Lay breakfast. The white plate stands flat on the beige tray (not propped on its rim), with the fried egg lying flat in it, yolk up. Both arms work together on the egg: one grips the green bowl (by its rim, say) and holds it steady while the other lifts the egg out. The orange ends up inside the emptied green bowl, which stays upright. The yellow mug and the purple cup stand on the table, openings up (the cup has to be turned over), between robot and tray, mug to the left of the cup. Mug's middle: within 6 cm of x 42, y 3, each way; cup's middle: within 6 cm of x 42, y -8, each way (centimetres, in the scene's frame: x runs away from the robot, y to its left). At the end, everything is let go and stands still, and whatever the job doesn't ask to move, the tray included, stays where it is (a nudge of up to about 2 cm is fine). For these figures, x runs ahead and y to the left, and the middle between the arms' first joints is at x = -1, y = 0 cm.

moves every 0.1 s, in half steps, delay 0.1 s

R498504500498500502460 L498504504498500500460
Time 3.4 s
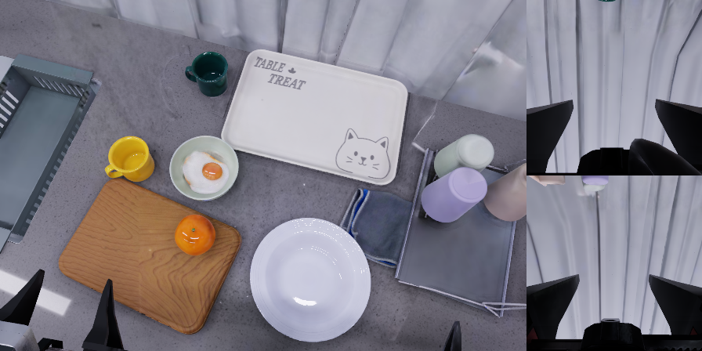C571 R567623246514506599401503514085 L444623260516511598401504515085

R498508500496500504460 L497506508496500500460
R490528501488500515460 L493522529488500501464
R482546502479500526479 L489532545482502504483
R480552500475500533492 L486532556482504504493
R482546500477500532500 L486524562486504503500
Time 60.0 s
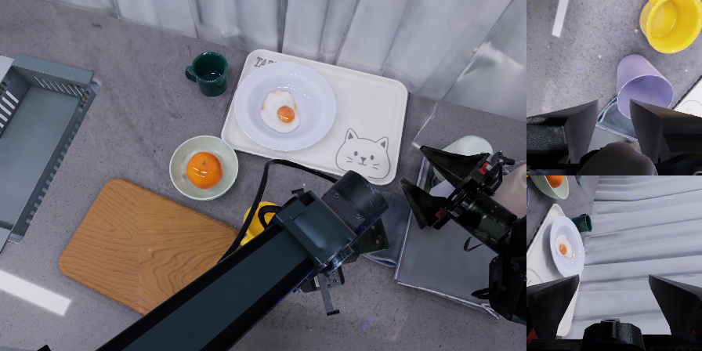C571 R555638303429510570504402518084 L521658271515599509479494598032

done
